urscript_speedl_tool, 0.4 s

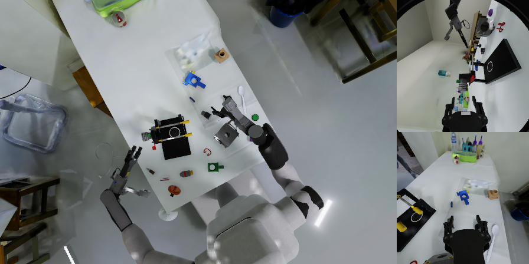R 90 1174 199, -55 59 60, 74 0 67, 70. L -292 1171 -16, 45 -1 89, 14 99 -6, 56. Camera 1318, -1 100 5, 100 1 0

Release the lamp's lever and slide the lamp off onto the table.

speedl(in_tool([0.000, 0.000, 0.000, 0.00, 0.00, 0.00]), a=5) # right
rq_move(0) # right
speedl(in_tool([0.005, -0.006, 0.025, -0.02, 0.23, 0.34]), a=5) # left
rq_move(51) # left
